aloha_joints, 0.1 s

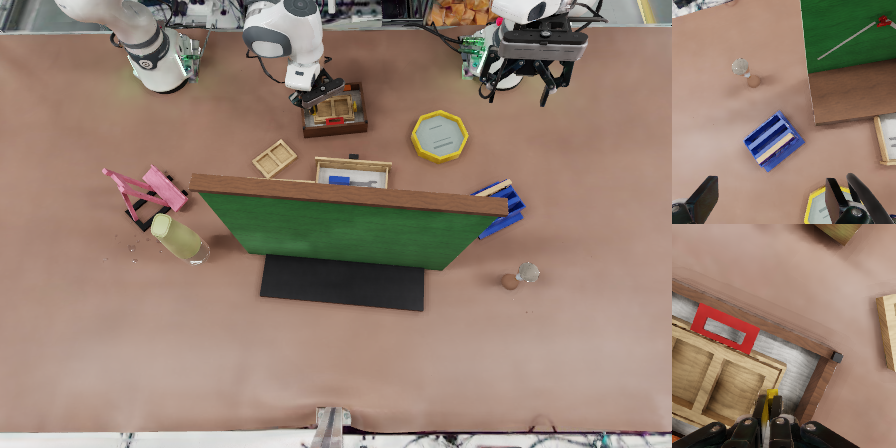R joints 48 16 22 -138 -18 154 55, 155 -55 54, 1 0 -100, 51 -86 0, 5. L joints -69 -46 29 -142 40 110 -42, 389 366 389, 36 7 -93, -22 -96 -16, 85. Camera 870 30 1042, -34 -1 -94, 0 100 -2
[-1.199, -0.796, 0.498, -2.487, 0.696, 1.926, -0.734, 1.00, 0.834, 0.273, 0.376, -2.410, -0.314, 2.681, 0.954, 0.06]

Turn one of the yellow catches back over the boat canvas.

[-1.199, -0.796, 0.498, -2.487, 0.696, 1.926, -0.734, 1.00, 0.787, 0.295, 0.423, -2.399, -0.327, 2.673, 0.716, 0.00]
